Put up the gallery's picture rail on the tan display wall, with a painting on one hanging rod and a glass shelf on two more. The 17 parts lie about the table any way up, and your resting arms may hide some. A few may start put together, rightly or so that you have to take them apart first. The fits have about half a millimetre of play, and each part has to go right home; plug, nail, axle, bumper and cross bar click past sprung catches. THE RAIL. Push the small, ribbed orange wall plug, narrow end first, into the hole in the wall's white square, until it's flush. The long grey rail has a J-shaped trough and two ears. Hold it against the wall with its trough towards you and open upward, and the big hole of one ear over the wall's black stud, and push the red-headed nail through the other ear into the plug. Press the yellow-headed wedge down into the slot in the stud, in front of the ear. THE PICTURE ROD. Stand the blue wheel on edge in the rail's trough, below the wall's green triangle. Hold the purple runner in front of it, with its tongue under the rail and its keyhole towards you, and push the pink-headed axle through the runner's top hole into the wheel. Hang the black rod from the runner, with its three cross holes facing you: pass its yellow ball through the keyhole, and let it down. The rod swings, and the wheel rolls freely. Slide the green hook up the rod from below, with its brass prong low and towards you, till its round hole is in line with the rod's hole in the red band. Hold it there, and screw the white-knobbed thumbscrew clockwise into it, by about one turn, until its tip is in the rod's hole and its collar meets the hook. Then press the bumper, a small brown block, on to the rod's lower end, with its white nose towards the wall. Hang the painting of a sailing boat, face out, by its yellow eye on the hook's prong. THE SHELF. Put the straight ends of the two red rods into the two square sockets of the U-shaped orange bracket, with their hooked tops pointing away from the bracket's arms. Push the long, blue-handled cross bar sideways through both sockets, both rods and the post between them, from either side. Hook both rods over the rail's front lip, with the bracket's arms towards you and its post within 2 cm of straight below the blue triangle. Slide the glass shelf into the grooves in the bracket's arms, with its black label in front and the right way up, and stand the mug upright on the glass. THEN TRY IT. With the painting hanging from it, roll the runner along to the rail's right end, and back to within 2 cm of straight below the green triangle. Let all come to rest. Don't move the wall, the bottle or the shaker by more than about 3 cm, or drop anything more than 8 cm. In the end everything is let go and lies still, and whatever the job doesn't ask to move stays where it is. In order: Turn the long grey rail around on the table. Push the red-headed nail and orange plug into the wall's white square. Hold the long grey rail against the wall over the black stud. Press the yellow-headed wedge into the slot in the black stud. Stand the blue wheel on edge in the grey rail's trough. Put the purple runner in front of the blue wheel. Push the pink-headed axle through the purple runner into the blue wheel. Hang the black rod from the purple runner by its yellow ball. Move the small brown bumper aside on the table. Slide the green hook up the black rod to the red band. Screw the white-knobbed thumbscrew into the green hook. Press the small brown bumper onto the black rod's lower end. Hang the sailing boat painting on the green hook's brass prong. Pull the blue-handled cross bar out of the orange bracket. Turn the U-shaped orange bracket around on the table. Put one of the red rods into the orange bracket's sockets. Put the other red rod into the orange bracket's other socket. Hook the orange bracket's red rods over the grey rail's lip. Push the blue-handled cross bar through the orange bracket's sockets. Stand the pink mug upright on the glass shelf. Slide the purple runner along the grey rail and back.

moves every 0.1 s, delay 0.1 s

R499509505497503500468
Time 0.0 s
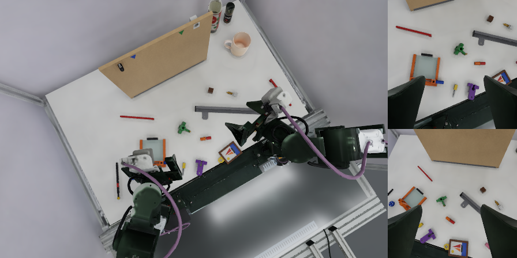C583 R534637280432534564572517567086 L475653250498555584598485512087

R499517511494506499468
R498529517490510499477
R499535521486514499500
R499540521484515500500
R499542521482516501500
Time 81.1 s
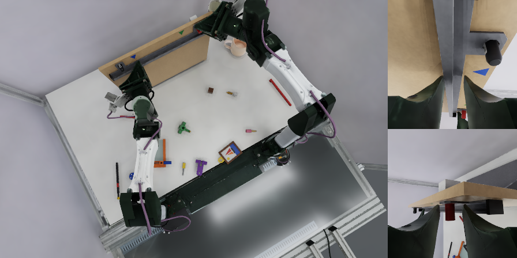C583 R508658361420525555543587523032 L452667331458503590497400502027

R499500492 L503506499
R499500492 L503506499
R500500493 L507506493
R500500493 L510506487
R509498488 L515507479497501502500
R519496484 L518501474497502502500
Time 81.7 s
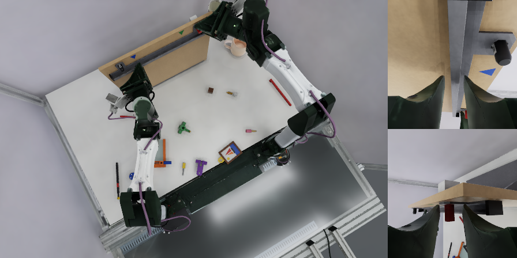C583 R508659361420525555543587523032 L452670330457505590497400504027

R526492480 L523502472494504505510
R529484478 L525509474491505507510
R523486484 L525520478485507510508
R514493489 L526529482481508512500
R505503493 L527535483478510514500
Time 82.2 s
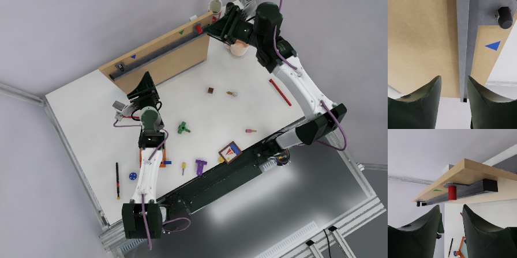C583 R515654355421523556542587524032 L459673322461509592503401510037

R502510496497498498500 L529539482476512515500
R502510497497498497500 L530541479475513515500
R502509497497499498500 L531540477475515515500
R502507498498499498500 L530540474476516515500
R502505499 L530540471476517515500
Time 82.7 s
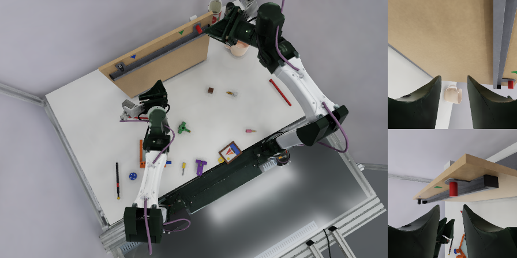C583 R516655354420524555542588523032 L468685318469525592521408532037

R501502500 L528540469476517515500
R501501500 L528539467476518515500
L527537464476518515500
L525537462476519515500
L524536459477519515500
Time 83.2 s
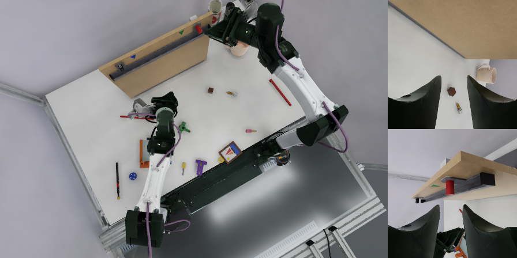C583 R516656354420526554543587523032 L477697310480543588542423548037

L522536457477520514500
L521535454477520514500
L520533453477520513500
L519531451478521513500
L517530450478521513500
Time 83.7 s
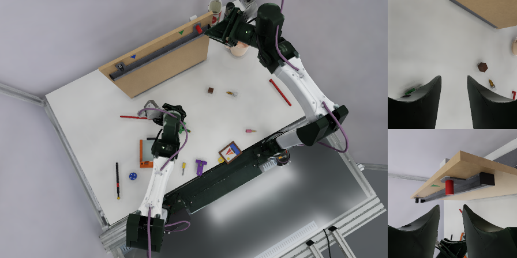C583 R516656354420526554543587522032 L485709297490562578566445552037

L515529448478522512500
L514527447478522512500
L512525444478522511500
L511524443478522511500
L509522441478523511500
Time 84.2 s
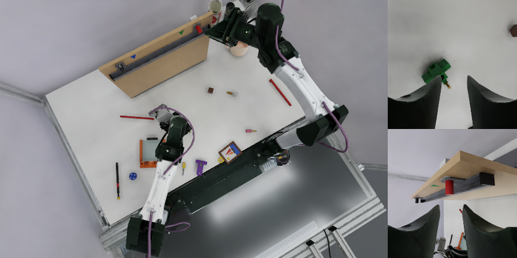C583 R516656354420526554543587522032 L489716285496575566582464545037

L508521440478523511500
L506519439477523510500
L505517438477523510500
L502515437477523509500
L501513436477524508500
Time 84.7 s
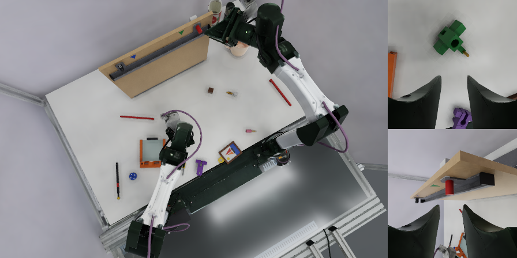C583 R516656354420526554543587522032 L492723268501588548595484527037

L499511435477524508500
L498509435477524507500
L497507447481518506500
L496507450482516505500
L495506453484515504500
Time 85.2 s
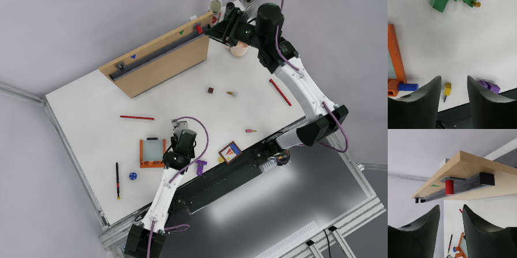C583 R516656354420526554543587522032 L492725253502595531600495506037

L496506455484514504500
L496507458485513503500
L497507464487511503500
L496508466488509502500
L497507469489507502500
